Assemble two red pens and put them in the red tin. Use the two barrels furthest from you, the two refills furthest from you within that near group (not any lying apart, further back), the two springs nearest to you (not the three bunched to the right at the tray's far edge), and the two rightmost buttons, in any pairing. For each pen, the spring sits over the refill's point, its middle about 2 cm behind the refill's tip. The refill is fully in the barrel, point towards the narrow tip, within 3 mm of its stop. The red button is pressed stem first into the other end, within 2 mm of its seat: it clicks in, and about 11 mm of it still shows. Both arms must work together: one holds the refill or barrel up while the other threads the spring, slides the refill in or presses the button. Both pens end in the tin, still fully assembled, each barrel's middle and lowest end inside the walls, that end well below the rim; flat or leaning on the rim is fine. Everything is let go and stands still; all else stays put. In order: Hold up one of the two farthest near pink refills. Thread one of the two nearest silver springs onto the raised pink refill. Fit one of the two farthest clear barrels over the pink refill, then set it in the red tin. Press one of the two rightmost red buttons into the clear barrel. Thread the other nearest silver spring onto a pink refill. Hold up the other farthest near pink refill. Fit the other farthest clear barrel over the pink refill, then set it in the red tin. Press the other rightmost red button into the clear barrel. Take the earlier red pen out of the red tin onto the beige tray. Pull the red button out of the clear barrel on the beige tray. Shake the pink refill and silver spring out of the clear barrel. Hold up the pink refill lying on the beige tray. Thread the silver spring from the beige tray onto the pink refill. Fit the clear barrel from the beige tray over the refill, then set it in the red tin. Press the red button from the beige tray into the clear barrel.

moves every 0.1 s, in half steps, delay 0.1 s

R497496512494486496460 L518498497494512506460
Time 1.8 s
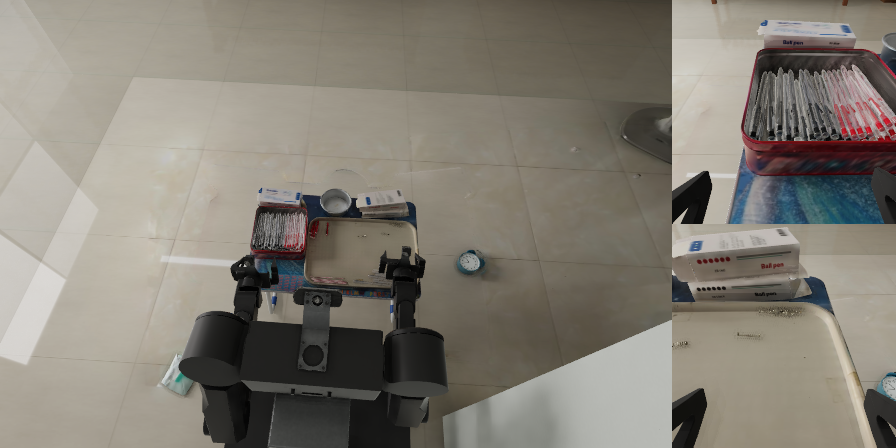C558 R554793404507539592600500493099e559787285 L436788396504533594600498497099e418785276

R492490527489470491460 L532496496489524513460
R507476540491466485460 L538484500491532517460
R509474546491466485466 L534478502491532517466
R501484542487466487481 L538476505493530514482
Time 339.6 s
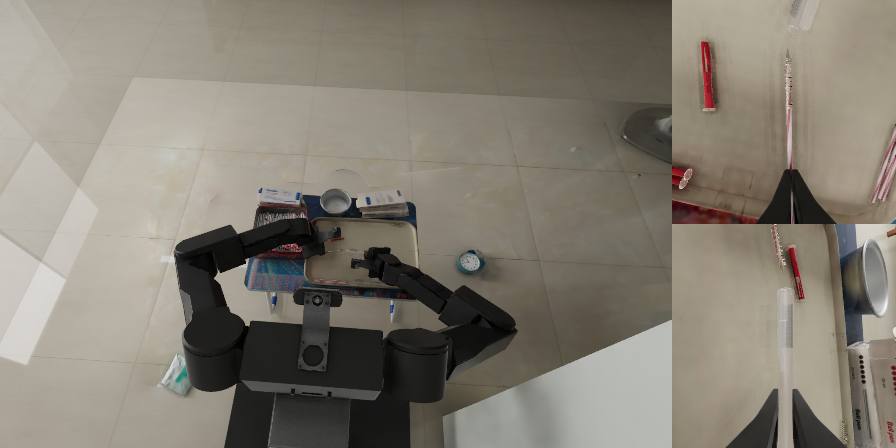C558 R524797407461561569512429569008e605747331 L487796405533594507519501402001e400734374

R492502503500498500500
R492500503
hold
hold
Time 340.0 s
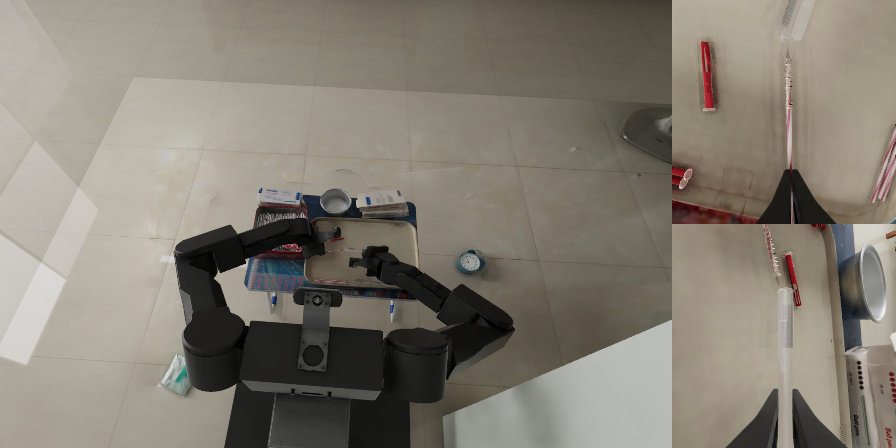C558 R523796408460561569512429569008e604747332 L487796405533594507519501402001e400734374

hold
R500504498
R500504498
R500506496
R498506496
R496508494
R498508494
R500508494
R500508496
R500506496
R500508494
R500504496
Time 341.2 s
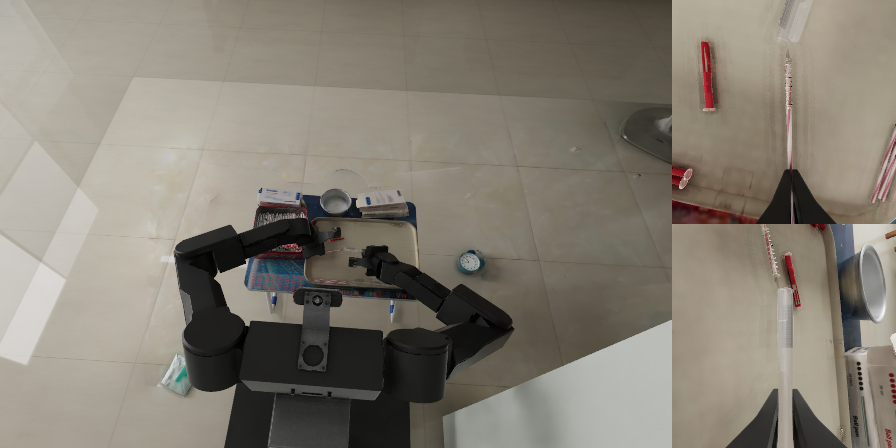C558 R523796408460560569512429569008e604748332 L487796405533594507519501402001e400734374

hold
R500502496
R500502496
hold
R500502496
R500502496
R500502498
hold
R500504496
R498506494
R497506492
R498504494
hold
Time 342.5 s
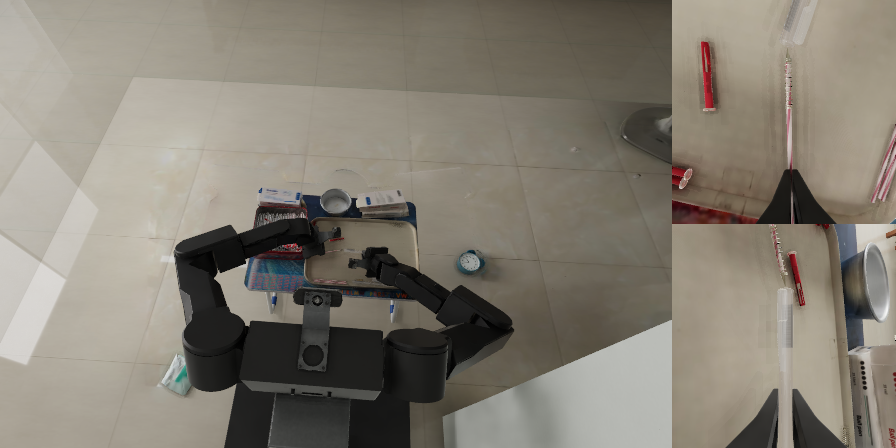C558 R523798407461561569512429569008e604748331 L487796405533594507519501402001e400734374

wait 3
R496498498
R494496498
R488494499500498500500
R482494497
R482492499
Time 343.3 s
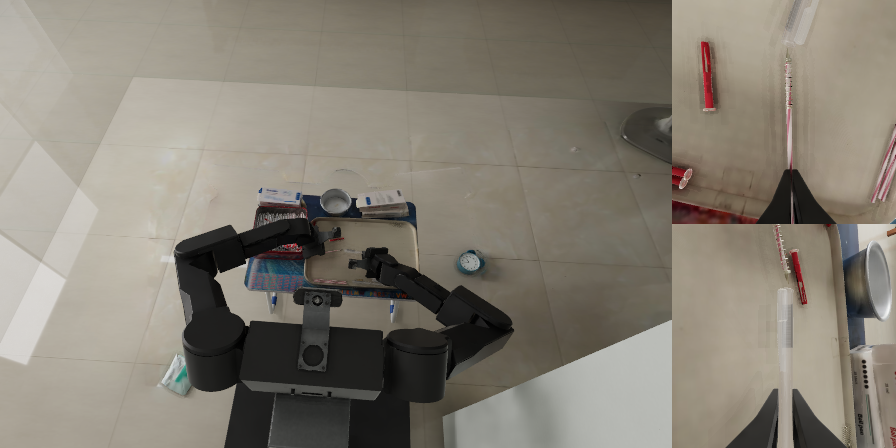C558 R523798407461561569511429569008e604748331 L487796405533594507519501402001e400734374

R484492499
R488490501
R488490501
R488490501
R488490501
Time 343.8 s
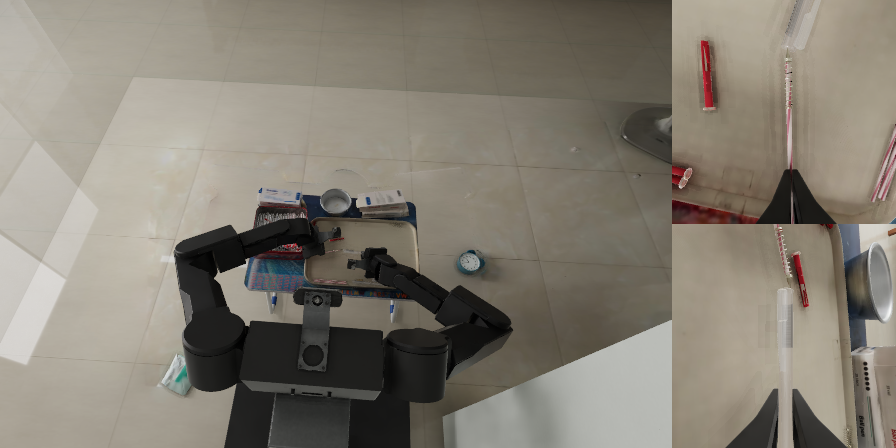C558 R522798407462561569511429569008e603749332 L487796405533594507519501402001e400734374

R488492501
R490492501
R490494499
R490496499
R492496499
R496498498
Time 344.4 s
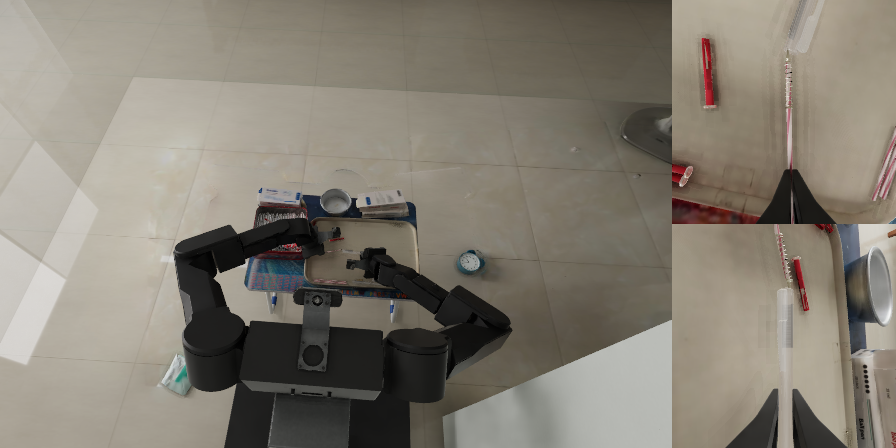C558 R520797406460560569511429569008e603749332 L486796405533594507519501402001e400734374

R510504501
R510502501
R510502501
R510504501
R508504501
R506502502
R506502502
R506502502
R504502502500498498500
R502502502500494498500
R502504506500488498500
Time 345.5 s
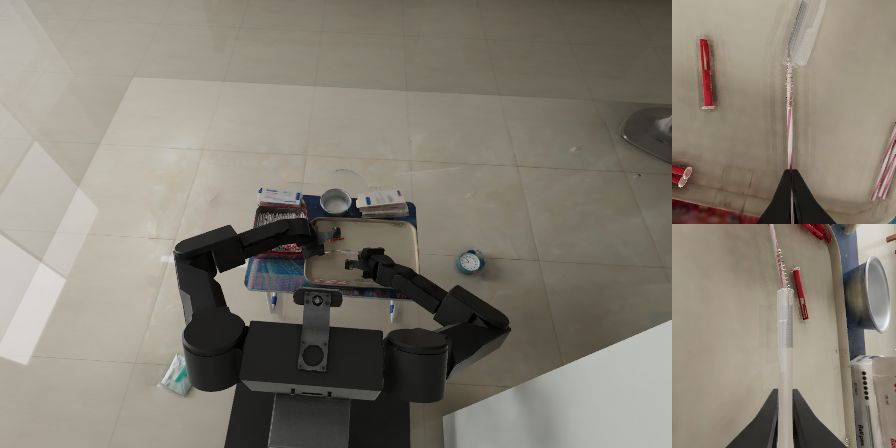C558 R520797406458561568510429570008e603749333 L486796405533594507519501402001e400734374

R501504510500484498500
R501504512500482498500
R501504514500482498500
R501504516500482498500
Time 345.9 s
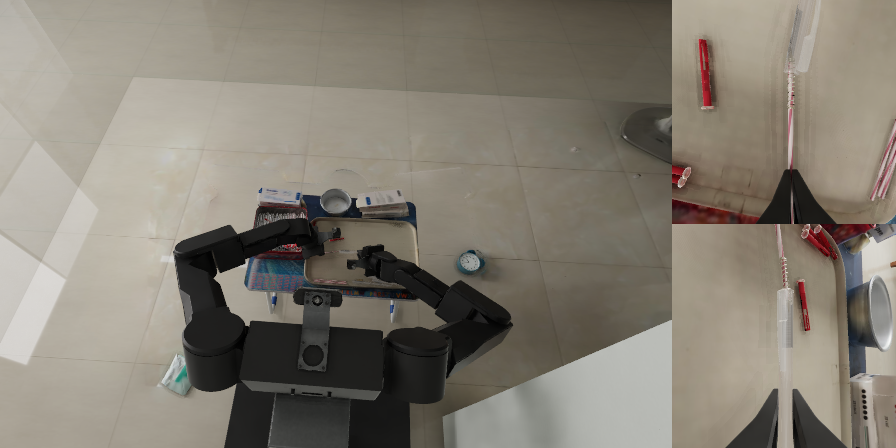C558 R519797408449560562501429570008e603746335 L486796405533594507519501402001e400734374

R501504518500482498500
R503504514500488496500
R501502514502488496500
R495502516502482498500
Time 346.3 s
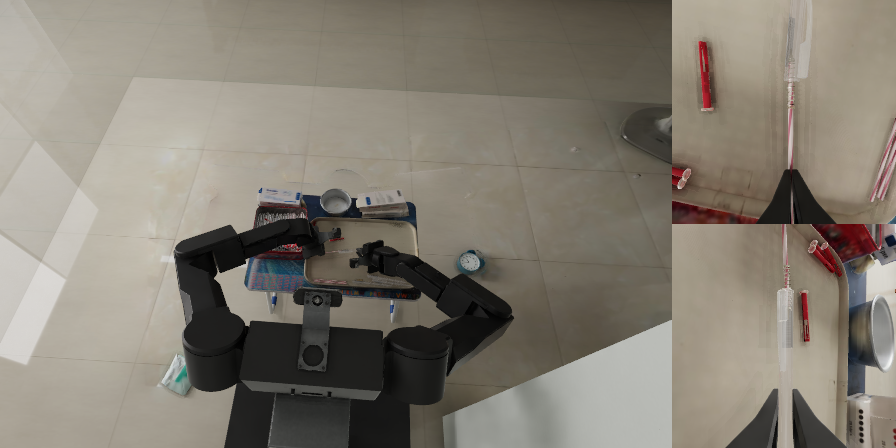C558 R518797410443560556492428569008e603743338 L487796405533594507519501402001e400734374

R495504516500484498500
R499504512500492498500
R497504510
R497504508
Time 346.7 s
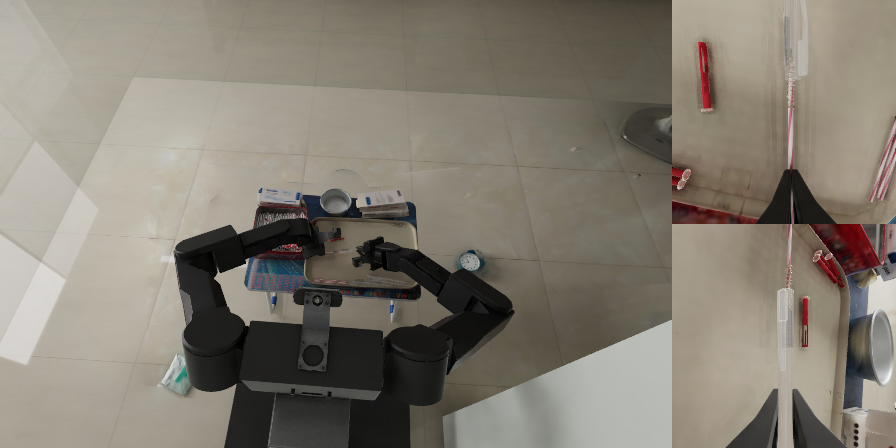C558 R518797411439560551487429569008e603741340 L487796405533594507519501402001e400734374

R496504506
R496504506
R494504506
R496502506
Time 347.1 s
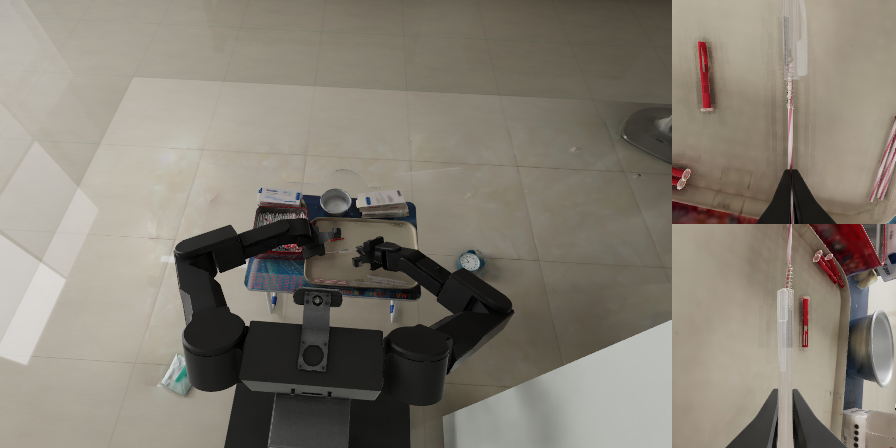C558 R518798411439560551487429569008e603741341 L487796405533594507519501402001e400734374

R496500504
R500500502
hold
R498496502
